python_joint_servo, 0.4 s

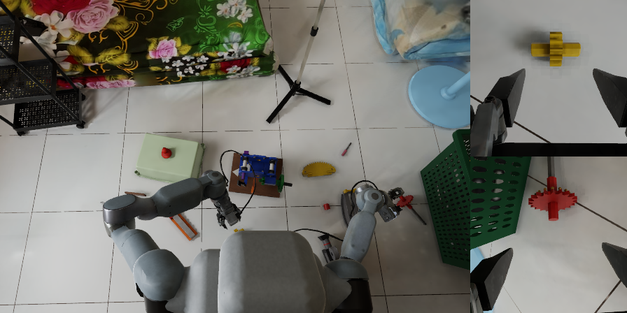R joints -68 75 55 82 101 40 44, 336 -658 134, 19 -67 -72, -37 63 -68, 86. L joints 21 -53 58 -88 14 -9 66, 221 57 96, -40 -25 -88, -53 85 0, 63. Camera 59 51 1515, 32 0 -95, 0 -100 0
right.servo_j([-1.179, 1.310, 0.967, 1.437, 1.771, 0.696, 0.760])
right.gripper.move(0.086)
left.servo_j([0.360, -0.931, 1.010, -1.544, 0.252, -0.156, 1.151])
left.gripper.move(0.063)

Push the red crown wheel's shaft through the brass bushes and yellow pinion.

right.servo_j([-1.144, 1.330, 1.012, 1.390, 1.759, 0.659, 0.733])
right.gripper.move(0.087)
left.gripper.move(0.064)
